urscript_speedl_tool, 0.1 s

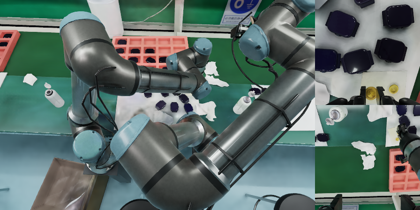R 333 502 543, 3 87 49, -100 -1 8, 88. L 186 864 564, 0 100 0, -35 0 94, 19. Camera 930, 0 88 47, 100 0 0

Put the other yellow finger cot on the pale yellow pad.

speedl(in_tool([0.000, 0.000, 0.000, 0.00, 0.00, 0.00]), a=5) # right
rq_move(0) # right
speedl(in_tool([0.003, -0.002, -0.002, 0.00, 0.00, 0.00]), a=5) # left
rq_move(229) # left
